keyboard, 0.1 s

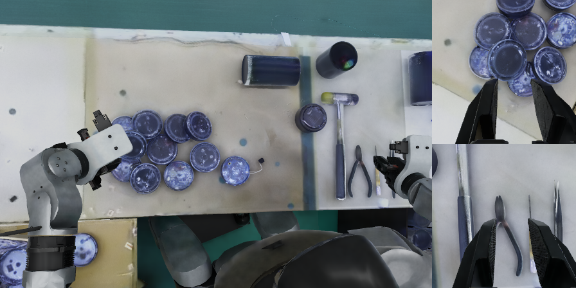R 486 783 44, 0 88 48, 100 2 -5, 27. L -60 740 50, 44 87 23, 49 -1 -87, 28. Camera 863, 16 98 9, 99 -16 0

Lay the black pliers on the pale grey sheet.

R> d1 r3 i1
